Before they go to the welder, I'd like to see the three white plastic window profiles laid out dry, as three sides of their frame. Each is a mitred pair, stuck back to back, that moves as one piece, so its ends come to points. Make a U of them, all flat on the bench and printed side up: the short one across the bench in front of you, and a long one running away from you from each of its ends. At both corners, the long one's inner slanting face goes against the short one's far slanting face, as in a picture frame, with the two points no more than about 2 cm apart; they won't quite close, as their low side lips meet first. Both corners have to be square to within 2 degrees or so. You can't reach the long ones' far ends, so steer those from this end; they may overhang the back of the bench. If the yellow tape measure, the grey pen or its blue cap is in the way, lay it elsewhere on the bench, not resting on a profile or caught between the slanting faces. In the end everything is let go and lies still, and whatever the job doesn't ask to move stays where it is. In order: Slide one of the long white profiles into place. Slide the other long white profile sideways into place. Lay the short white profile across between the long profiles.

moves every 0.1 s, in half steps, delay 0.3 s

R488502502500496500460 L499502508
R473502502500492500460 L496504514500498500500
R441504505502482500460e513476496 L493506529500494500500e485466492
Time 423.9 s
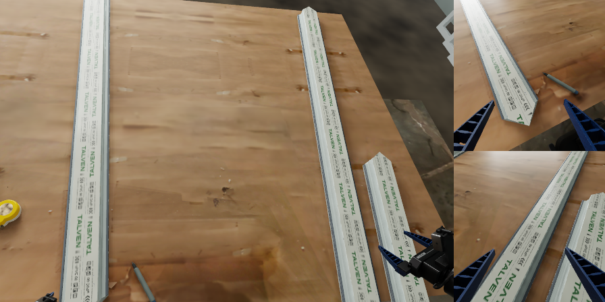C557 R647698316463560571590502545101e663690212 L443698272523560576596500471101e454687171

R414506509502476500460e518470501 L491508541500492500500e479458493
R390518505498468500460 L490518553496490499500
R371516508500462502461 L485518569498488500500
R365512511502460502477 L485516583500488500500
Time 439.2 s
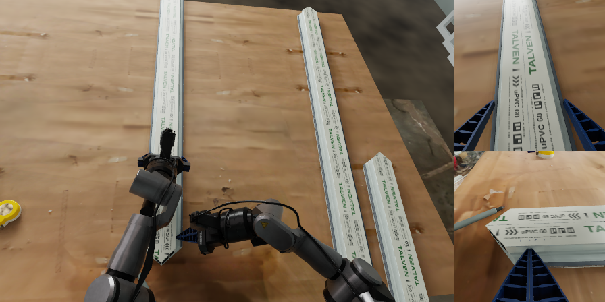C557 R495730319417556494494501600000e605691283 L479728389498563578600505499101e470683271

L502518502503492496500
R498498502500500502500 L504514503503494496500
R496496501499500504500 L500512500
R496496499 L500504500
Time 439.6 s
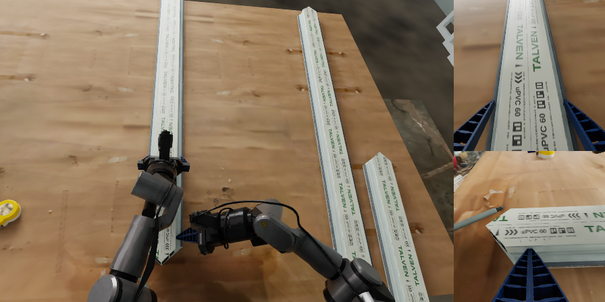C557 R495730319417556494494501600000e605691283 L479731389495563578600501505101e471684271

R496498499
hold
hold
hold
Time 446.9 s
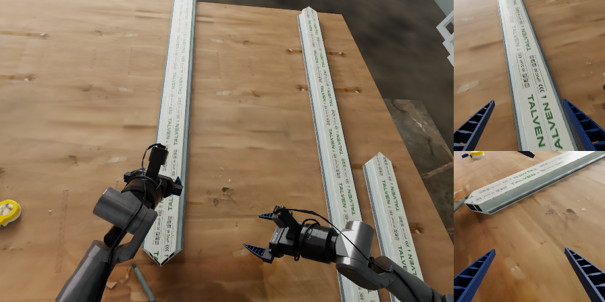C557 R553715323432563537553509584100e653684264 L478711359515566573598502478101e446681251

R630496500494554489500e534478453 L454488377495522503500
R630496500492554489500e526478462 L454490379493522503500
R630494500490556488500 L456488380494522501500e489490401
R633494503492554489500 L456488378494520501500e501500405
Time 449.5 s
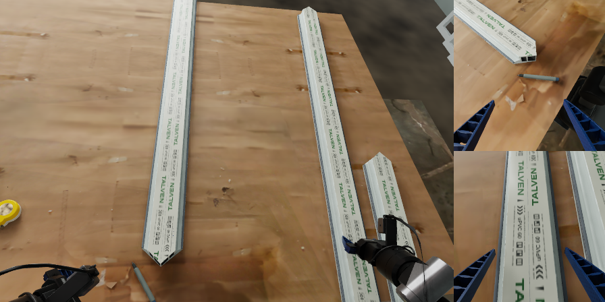C557 R637724323501578562600501497100e672673227 L454701279549574546569500427101e435668189

R498526502e488532498
R498516500
R500508500
hold
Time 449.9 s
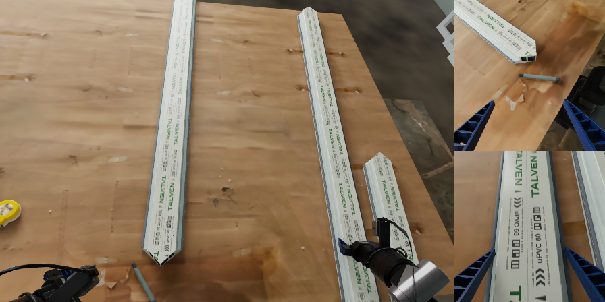C557 R637731324502578562600500497100e671677227 L454701279549574546569500427101e435668189

hold
hold
hold
R500500502498500500460
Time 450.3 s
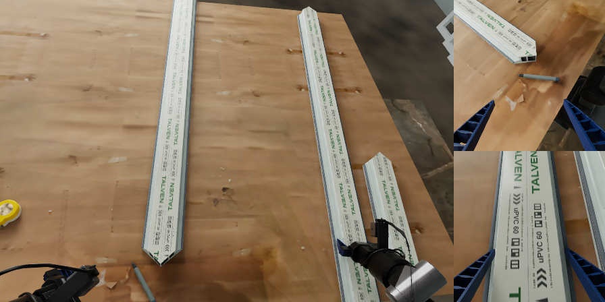C557 R637733324502578562600500496100e670679226 L454701279549574546569500427101e435668189

R500500502498500500460
R500498500500500500460
R502500500500500498460
R502500500500500498460
R502500500500500500460
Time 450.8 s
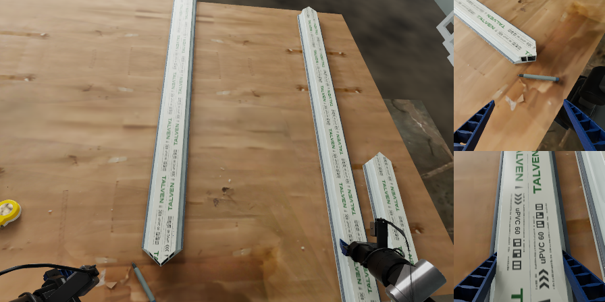C557 R637733324502579562600500497078e670679227 L454701279549574546569500427101e435668189

R502492500
R502486500
R502468502
R499454504
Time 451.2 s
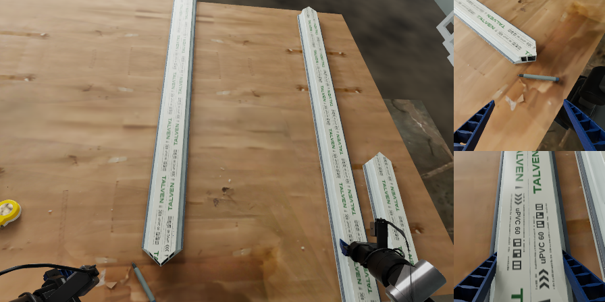C557 R637733324502579562600500497078e670679227 L454701279549574546569500427101e435668189

R499454518
R501460533504498499490
R505470557506496499490
R505478572506496499490
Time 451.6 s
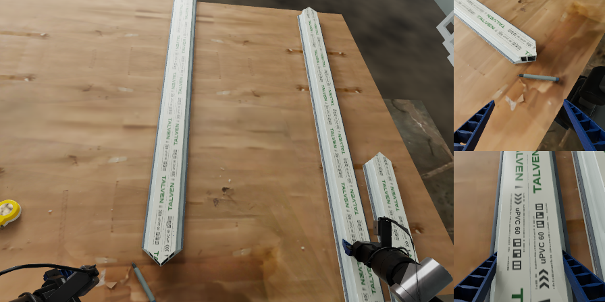C557 R637729323502580560600500497078e671676228 L454701279549574546569500427101e435668189

R501480585506498501490
R500478593506496501490
R501478595508496501490
R501478595508496501490
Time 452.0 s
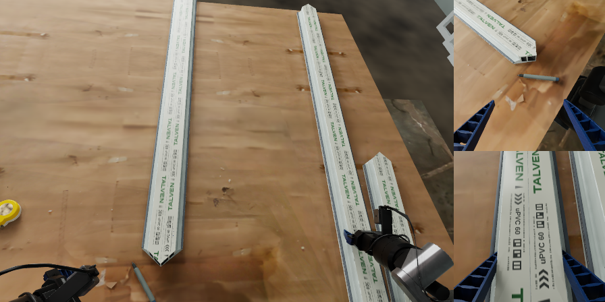C557 R639727332502581559600499497078e671675236 L454701279549574546569500427101e435668189

R499478595506496501490
R497476597508496501490
R496474588508498503490
R497476583508498503490
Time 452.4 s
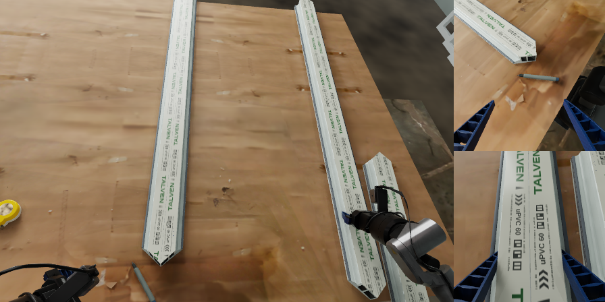C557 R641728348501581559600499499078e666676249 L454701279549574546569500427101e435668189

R495478568508498501490
R495480556508498501490
R494488536506498501490
R492496523506498501490
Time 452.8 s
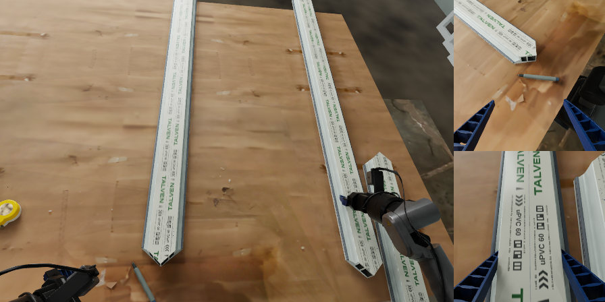C557 R642727363500581559600499500078e660678260 L454701279549574546569500427101e435668189

R494496515506498501490
R494494513506498501490
R494494513
R494494511
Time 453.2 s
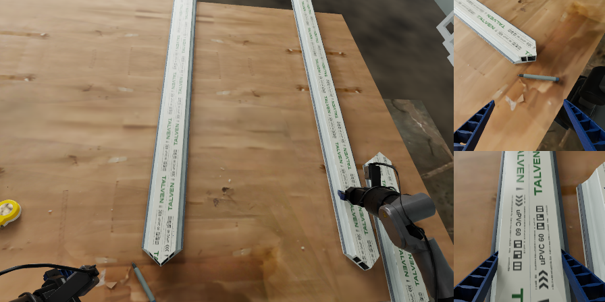C557 R642729367500580559600499501078e657679263 L454701279549574546569500427101e435668189

R494494511
R494494511
R494490511
R494488511
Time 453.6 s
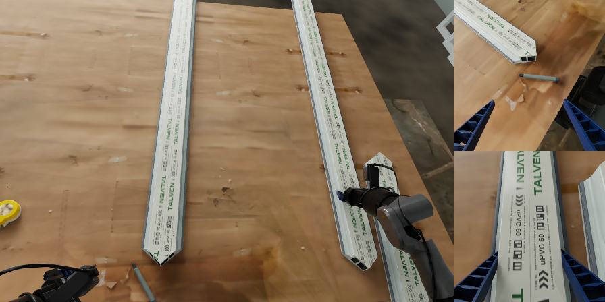C557 R642731367500580560600499501078e657679263 L454701279549574546569500427101e435668189

R494488509
R494488509
R494488509
R494488509
R494488509
R494488509
R494488509504500501524
R494488509504500501524
R494490509504500501519
